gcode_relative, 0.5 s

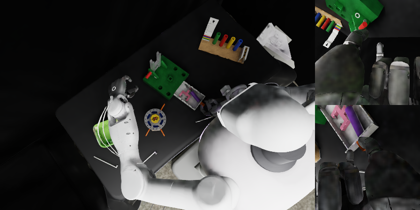R 272 -77 61, 76 22 -62, 28 -96 0, 25, tips -43 -79 195, -40 -112 195, -22 -78 94, -2 -80 88, 17 -86 79. L 562 177 148, 5 -50 -86, 99 10 0, 30, tips -52 77 191, -51 117 191, -27 82 91, -7 83 86, 12 89 76. Camera 222 258 1208, 16 -11 -98, -59 -81 -1

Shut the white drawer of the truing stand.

T1 G91 G1 X1.0 Y-0.8 Z-23.6 A0.0 B0.0 C-0.1 S28.2
T2 G91 G1 X0.0 Y0.0 Z0.0 A0.0 B0.0 C0.0 S29.7
